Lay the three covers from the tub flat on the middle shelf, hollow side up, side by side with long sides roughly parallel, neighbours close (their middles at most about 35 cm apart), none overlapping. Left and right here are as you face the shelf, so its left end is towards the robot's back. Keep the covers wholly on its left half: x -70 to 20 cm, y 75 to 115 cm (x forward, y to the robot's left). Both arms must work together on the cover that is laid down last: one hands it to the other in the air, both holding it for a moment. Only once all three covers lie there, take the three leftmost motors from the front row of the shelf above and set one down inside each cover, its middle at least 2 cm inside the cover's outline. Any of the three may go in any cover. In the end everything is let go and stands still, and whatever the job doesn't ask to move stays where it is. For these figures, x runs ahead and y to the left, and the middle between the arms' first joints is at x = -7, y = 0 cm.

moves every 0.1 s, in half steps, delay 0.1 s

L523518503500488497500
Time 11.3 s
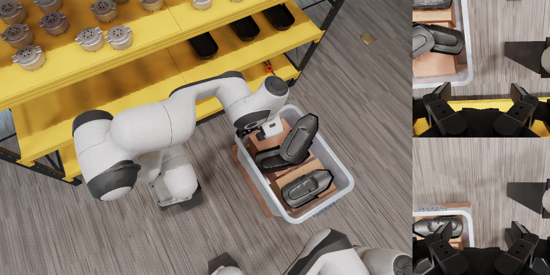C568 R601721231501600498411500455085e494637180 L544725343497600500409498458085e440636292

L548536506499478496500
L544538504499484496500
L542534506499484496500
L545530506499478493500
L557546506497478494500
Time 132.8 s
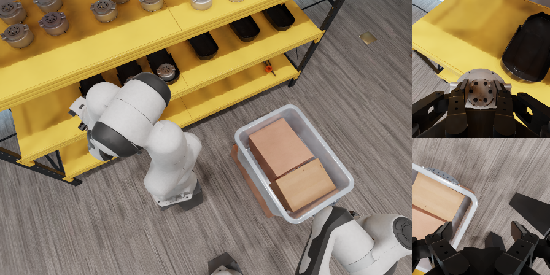C568 R609727252500600501445501416085e517630182 L363754372446577533552501585034e455631316

L498516538501506501490
L498504552501512501490
L501514572501516501490
L500518545501508501490
L490508538501508501490
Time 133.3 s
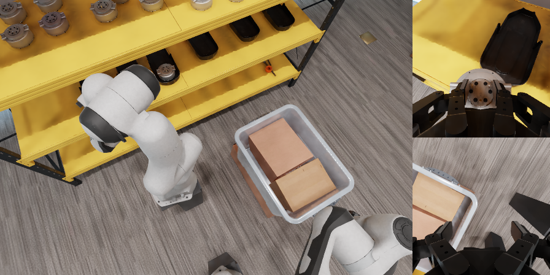C568 R609727252500600501445501416085e517630182 L363760387448576539560500580034e446635325

L486500548500514503490
L480500571501518501490
L484504547500512500490
L480516537500512500490
L474522542500514500490
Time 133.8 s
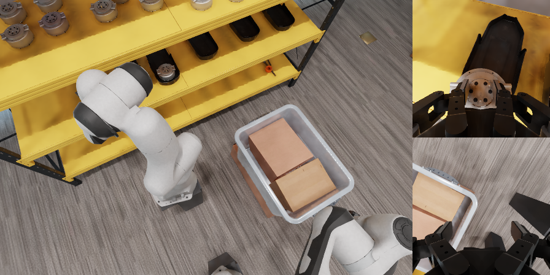C568 R609727252500600501445501416085e517630182 L360760400452575546569501572034e439639330

L466530562501516501490e448538532
L476520541500510500490e466526525
L483522525500506500490
L483526517500506500490
L477534523500506500490
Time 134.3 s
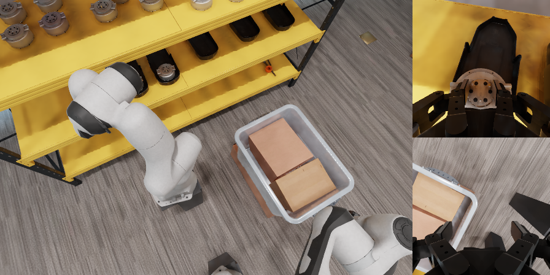C568 R609727252500600501445501416085e517630182 L355766411457575550576501565034e431645335

L480528523500506500490
L487516516
L493508507500502500490
L494512503
L494514500
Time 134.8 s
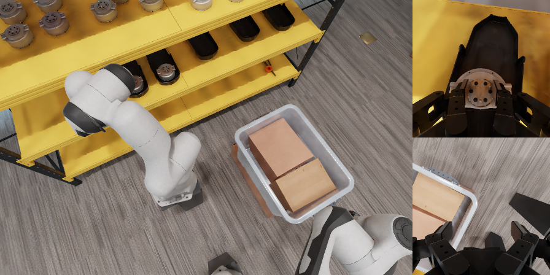C568 R609727252500600501445501416085e517630182 L351771415458575552579501562034e425650338

L494516503
L494516503500502500490
L494516503e482512496
L494514503
L496510499500500500514
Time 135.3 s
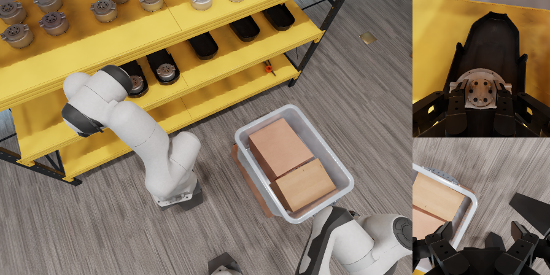C568 R609727252500600501445501416085e517630182 L350774416459574553579500561034e422653338

L499504499500502500513
L500504497500502500513
L500506494499500499507
L503510494
L504510496
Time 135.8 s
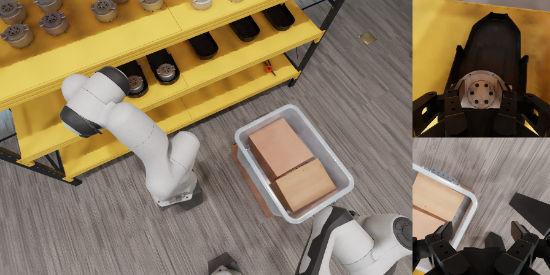C568 R609727252500600501445501416085e517630182 L350774417459574554580500560047e421653337

L503506497
L500504497
hold
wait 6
L516478482
L530456462
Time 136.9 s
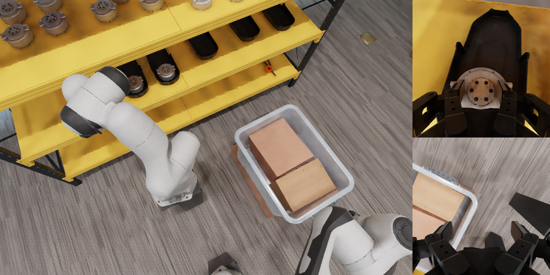C568 R609727252500600501445501416085e517630182 L350775416460575553580500560047e422652336

L548436438500500500511
L555438428500500500511
L554458435501500499522
L545470446501500499514
L535480459500502500513
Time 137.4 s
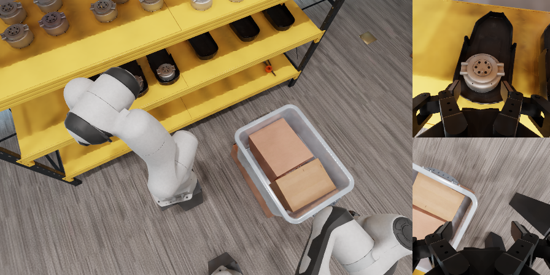C568 R609727252500600501445501416085e517630182 L361762401459574553579501561063e433640326

L526482472
L523488477501500499513
L521494479501500499513
L520494477500500500511
L517492483
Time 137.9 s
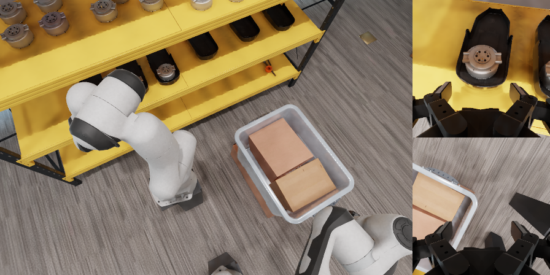C568 R609727252500600501445501416085e517630182 L367759394459575553579500561084e439637321

L511494486
L511496486
L511498486
L513494487
L511496489
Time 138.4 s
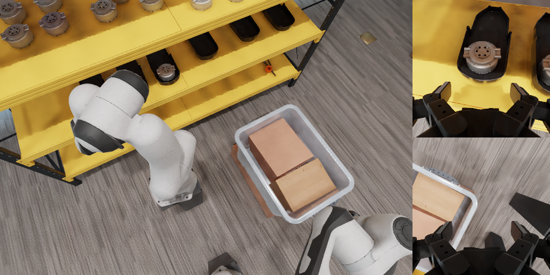C568 R609727252500600501445501416085e517630182 L369758391459575552579501561085e442635320

L509496492
L504498496
hold
hold
hold
hold
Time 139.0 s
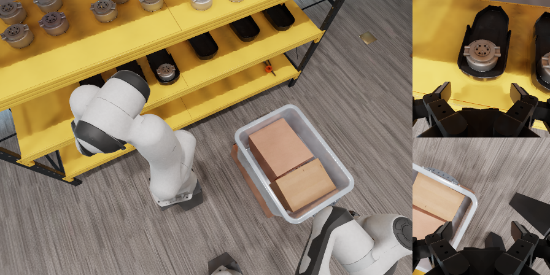C568 R609727252500600501445501416085e517630182 L370758389459575552579501561085e443635319

hold
hold
hold
hold
hold
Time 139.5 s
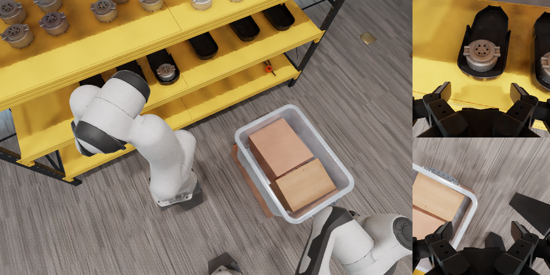C568 R609727252500600501445501416085e517630182 L370758389459575553579501561085e443635319

hold
hold
hold
hold
hold
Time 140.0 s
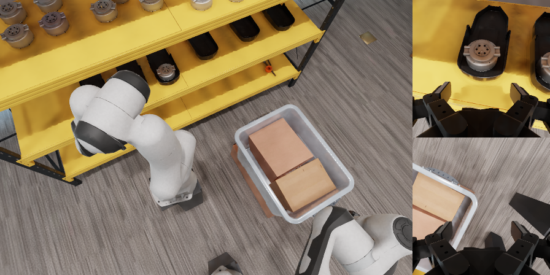C568 R609727252500600501445501416085e517630182 L370758389459575553579501561085e443635319

done
